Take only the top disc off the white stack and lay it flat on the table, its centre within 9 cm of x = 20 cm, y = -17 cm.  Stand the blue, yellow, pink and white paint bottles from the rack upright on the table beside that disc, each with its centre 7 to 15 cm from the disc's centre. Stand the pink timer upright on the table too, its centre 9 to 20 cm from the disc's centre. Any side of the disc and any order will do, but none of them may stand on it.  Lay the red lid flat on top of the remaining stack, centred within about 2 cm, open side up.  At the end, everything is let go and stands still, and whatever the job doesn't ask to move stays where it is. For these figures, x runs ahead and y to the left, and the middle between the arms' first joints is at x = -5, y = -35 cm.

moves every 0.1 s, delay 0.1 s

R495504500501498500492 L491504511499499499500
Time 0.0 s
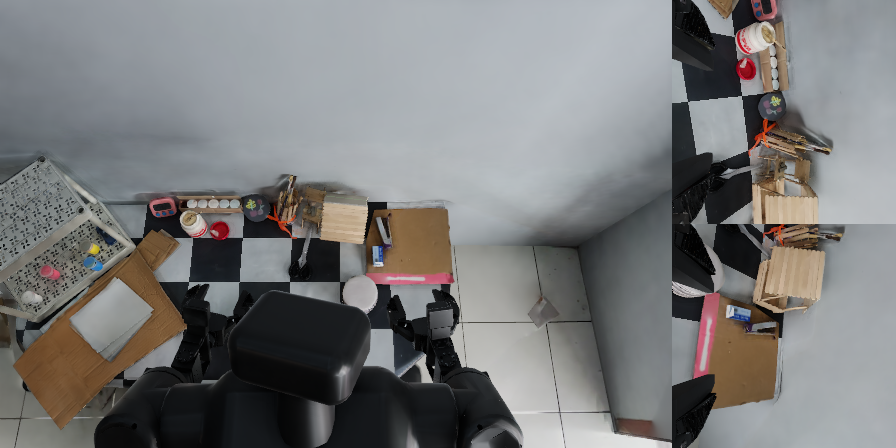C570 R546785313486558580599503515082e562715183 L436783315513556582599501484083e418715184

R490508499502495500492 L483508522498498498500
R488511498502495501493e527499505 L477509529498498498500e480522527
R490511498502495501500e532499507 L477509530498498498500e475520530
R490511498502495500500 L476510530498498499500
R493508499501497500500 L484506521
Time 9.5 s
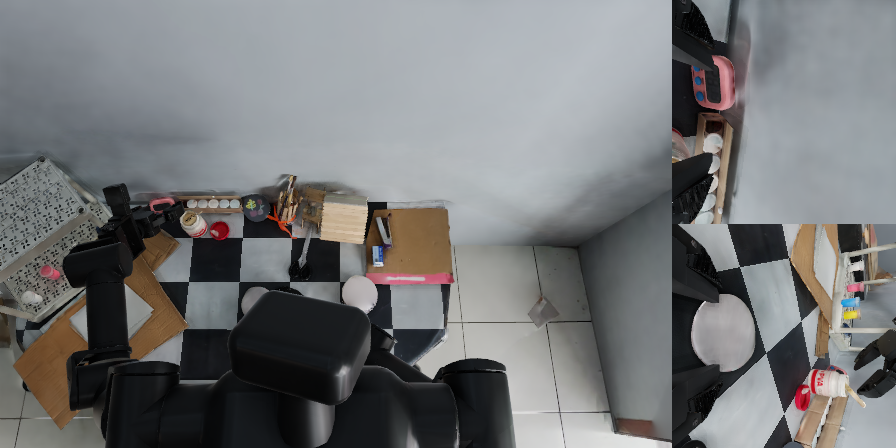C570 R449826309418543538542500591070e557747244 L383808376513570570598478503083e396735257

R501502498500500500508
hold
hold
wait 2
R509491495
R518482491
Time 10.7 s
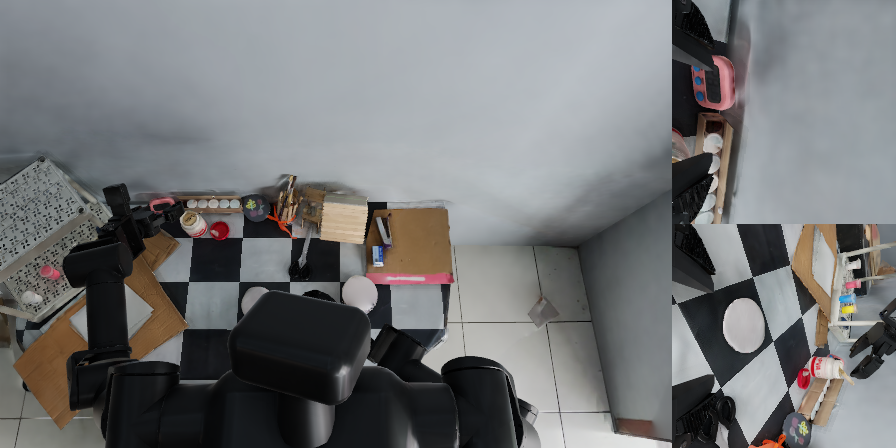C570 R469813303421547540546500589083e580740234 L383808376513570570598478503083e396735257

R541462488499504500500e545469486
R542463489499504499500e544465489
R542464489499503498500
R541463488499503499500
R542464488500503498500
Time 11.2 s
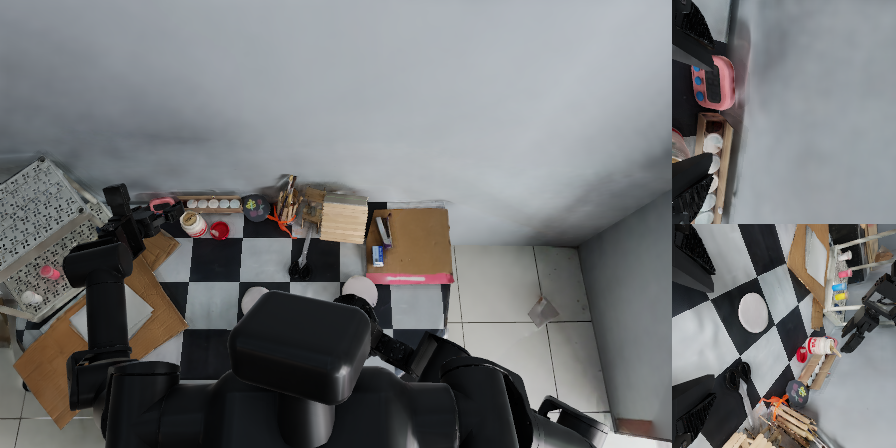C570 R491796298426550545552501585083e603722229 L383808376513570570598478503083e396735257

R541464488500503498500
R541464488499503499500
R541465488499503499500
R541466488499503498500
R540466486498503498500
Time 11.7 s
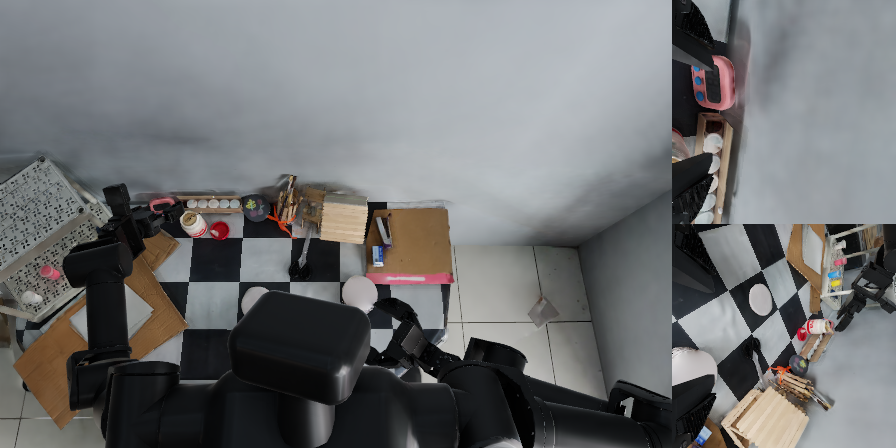C570 R515778294431553550558500581083e621691238 L383808376513570570598478503083e396735257

R539467484498502498500
R539469483497502498500
R542470483497503498500
R534476487498503499500
R528483491498502499500
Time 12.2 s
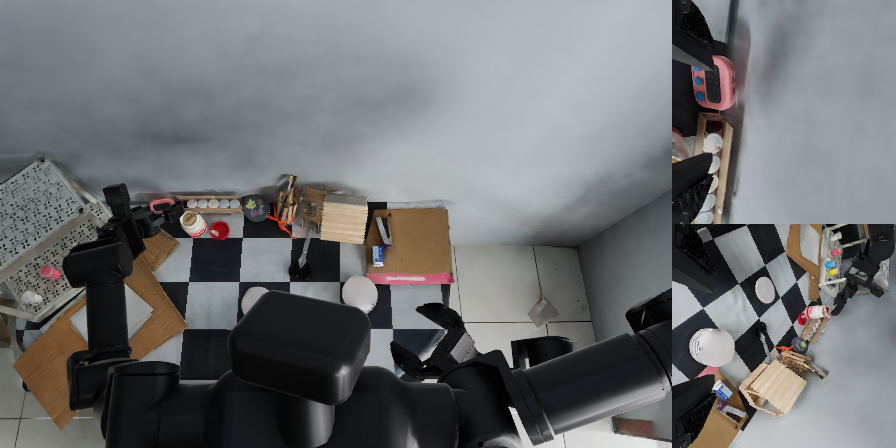C570 R535761289435555552563500578082e619657269 L383808376513570570598478503083e396735257

R515492496
R506498499
hold
hold
hold
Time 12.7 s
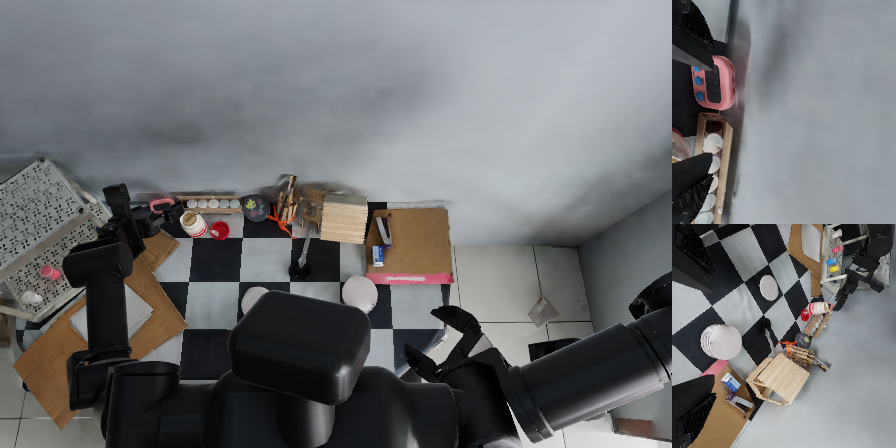C570 R540758288437557552564500577082e616651272 L383808376513570570598478503083e396735257

L492507504501501500500
L485514507502502499500
L488511504
L493510505
L495511508501501500500
L495513507
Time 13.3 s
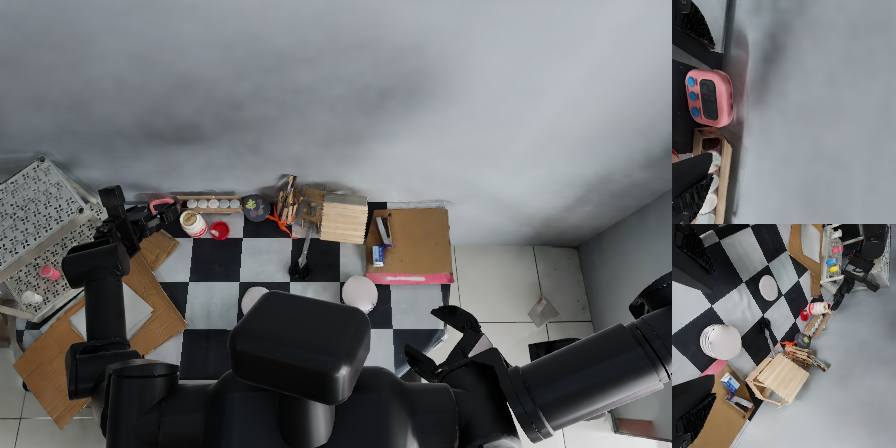C570 R540757288436557552564500577082e616651272 L378813378515569571597478501083e396733262

L497511506
L498508506501501500500
L500504504
L501504503
L501506503
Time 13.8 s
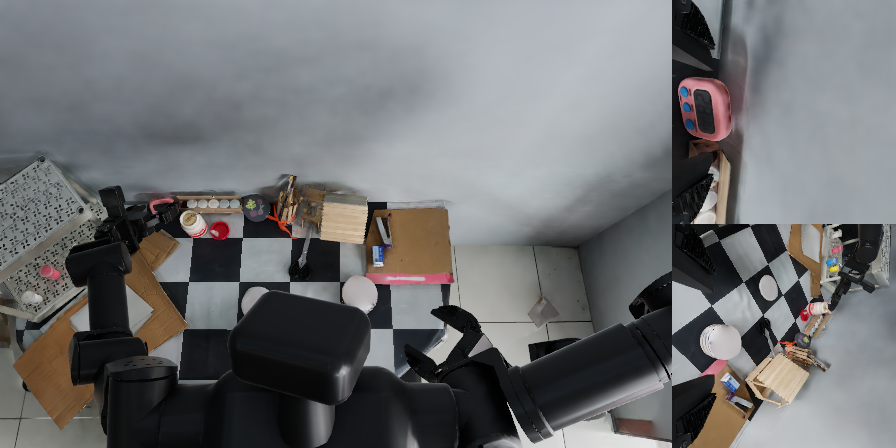C570 R540757288436557552564500577082e616651272 L376817381515568572598478500083e397732268

L501507504
L501507504
L502504504
L502502502500500500478
L502500502500500500478
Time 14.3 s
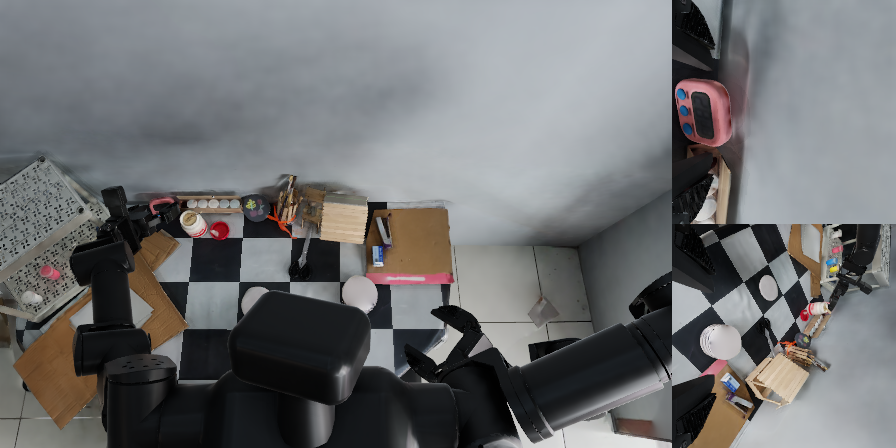C570 R540757288436557552564500577082e616651272 L375820382515568571598478500081e398731271

L502501501500500500481
L502501501500500500490
L501501500500500499493
L501501500500500499493
L501501500500500500493
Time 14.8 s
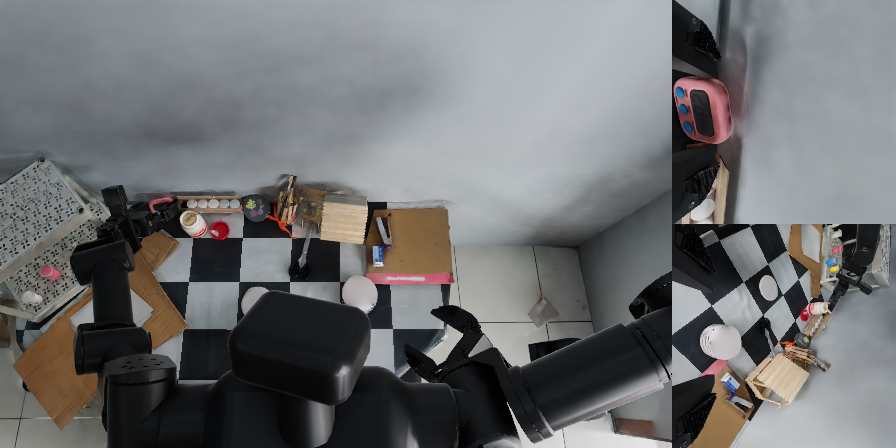C570 R540757288436557552564500577082e616651272 L376820382516568572598478500068e398731271

hold
hold
hold
L503490495
L505479491
L509469479
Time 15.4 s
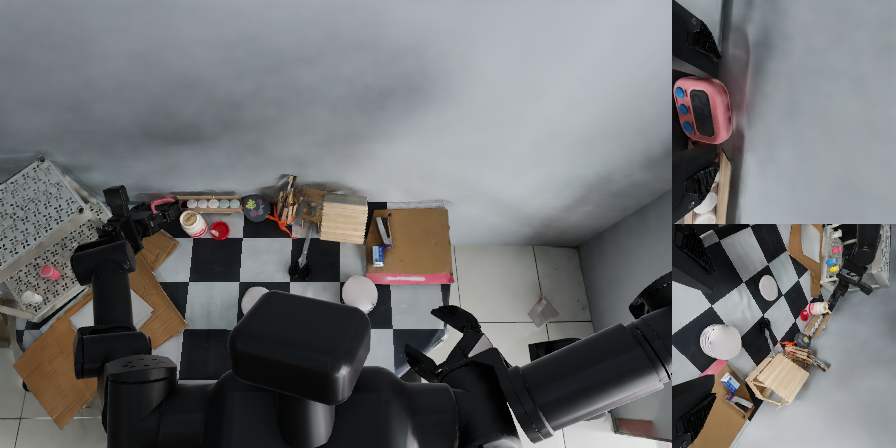C570 R540757288436557552564500577082e616651272 L377818381516569571597478500068e398732267

L514466469
L519469461
L518468462
L518467463
L519467463
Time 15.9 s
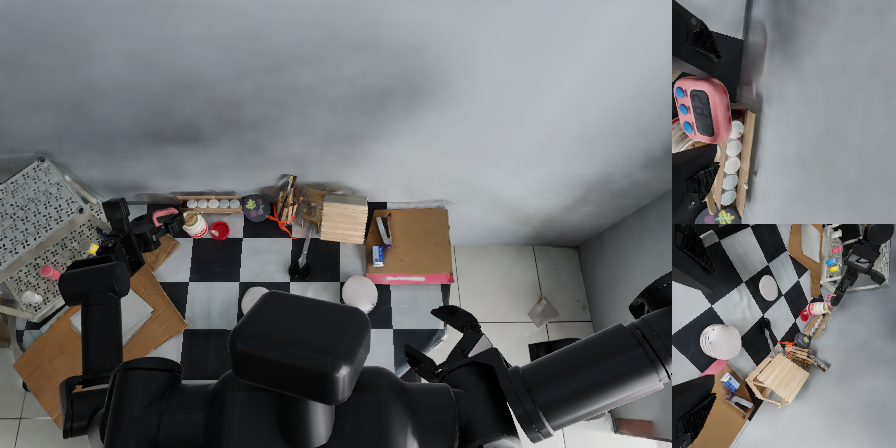C570 R540757288436557552564500577082e616651272 L387803365516568571598478500068e395735244

L514474471
L510479479
L504488490
L500494498
L498497502
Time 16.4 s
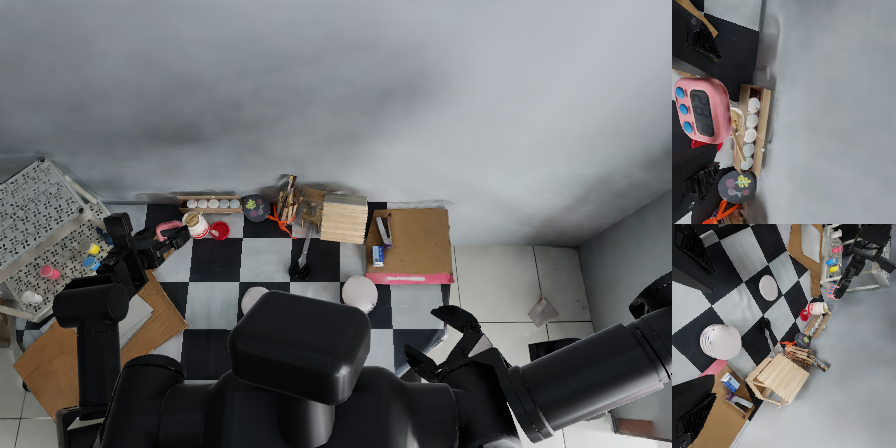C570 R540757288436557552564500577082e616651272 L394794354516568571598478500068e397735230

L499497502
L499497502
L499497502
L499497502
L499498502
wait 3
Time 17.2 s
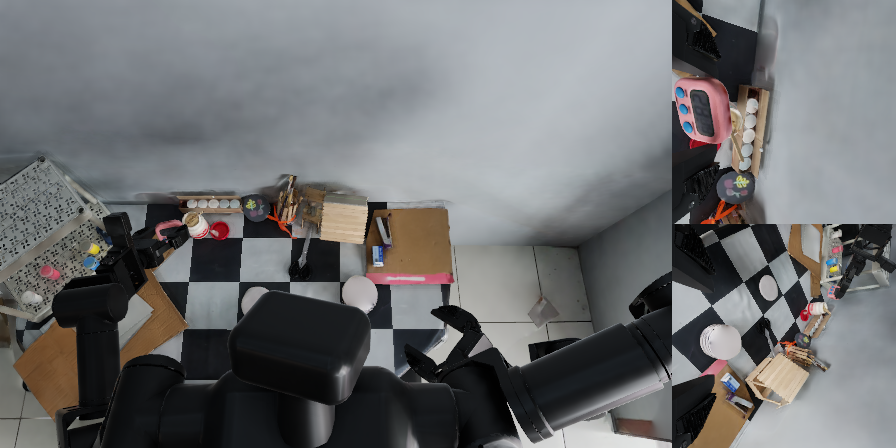C570 R540757288436557552564500577082e616651272 L393793355516568572598478500068e398736230

L510508498499501500490e504502499
L537528494498504500490e513508498
L576548488498509500490e526514495
L607557480498513499490e534516493
L620549475499515499490e537515493
L611534475500515498490e533512494
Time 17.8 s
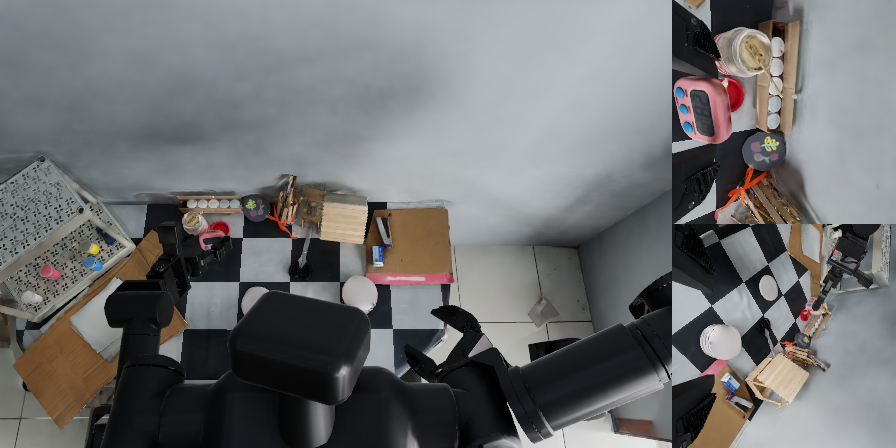C570 R540757288436557552564500577082e616651272 L424810352523569568597479487068e406740229

L578517482501511498490e522507496
L533507492501504499490e509503498
L507502498
L500502498
L501501498
